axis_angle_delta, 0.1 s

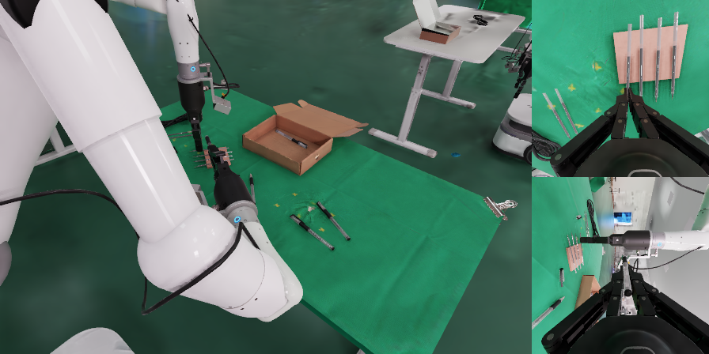R 300 -54 172, 47 88 -1, 0 0 100, 8. L 411 160 24, -1 0 -100, -64 -77 1, 2. Camera -136 -627 663, 58 52 -63, 67 -74 0

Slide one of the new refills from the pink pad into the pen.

right position: 0.1 0.4 0.0; rotation: -0.02 0.17 0.98 0.4; gripper: 0.0
left position: 0.3 -0.5 4.8; rotation: -0.03 -0.04 -1.00 11.7; gripper: 0.0
